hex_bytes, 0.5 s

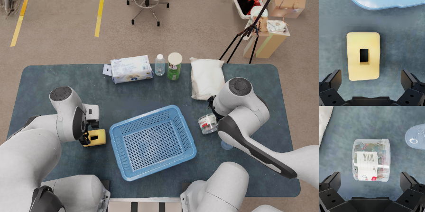R 260 967 298, 0 100 0, 32 0 -95, 85. L -303 1003 232, 1 99 -17, 14 -17 -97, 85. Camera 1120, 1 94 34, 100 -2 0

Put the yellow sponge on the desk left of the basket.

8008008008008008000027FF80080C7FE7FF80000A
